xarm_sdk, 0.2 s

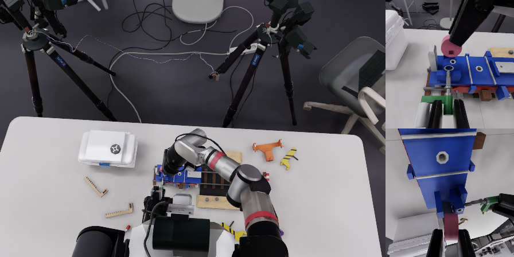R 340 111 142, -20 46 -86, -97 1 23, 17. L 237 122 100, 86 -3 -51, -1 -100 3, 11. Camera 46 -34 1358, 37 2 -93, 5 -100 -1
right.set_servo_cartesian([340.5, 111.4, 142.2, 165.3, 26.7, -97.1])
right.set_gripper_position(163)
left.set_servo_cartesian([237.3, 122.3, 100.1, 176.3, -59.6, 2.4])
left.set_gripper_position(111)

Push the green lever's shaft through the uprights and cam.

right.set_servo_cartesian([340.5, 114.4, 141.4, 164.5, 26.6, -97.6])
right.set_gripper_position(0)
left.set_servo_cartesian([237.2, 122.5, 100.2, 176.1, -59.5, 2.6])
left.set_gripper_position(0)
